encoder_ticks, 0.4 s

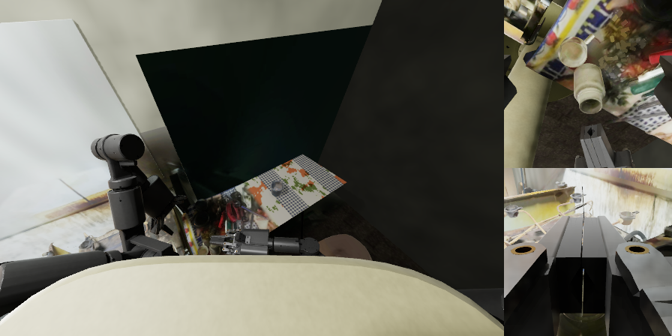R joints -83 85 44 -72 103 40 -104, 356 137 119, 12 98 -17, 99 -12 0, 1. L joints -116 -116 98 -115 6 147 -82, 400 269 171, -10 -25 -96, 92 -38 1, 75. Torso joints 265. Base. Camera 115 -1 770, 68 0 -73, 0 -100 0
1100,3015,2552,1229,3223,2501,863,1,723,734,3165,739,2116,3719,1115,75,265,0,0,2048

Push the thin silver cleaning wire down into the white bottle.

1098,3024,2552,1249,3227,2499,843,0,723,734,3165,739,2116,3719,1115,77,265,0,0,2048
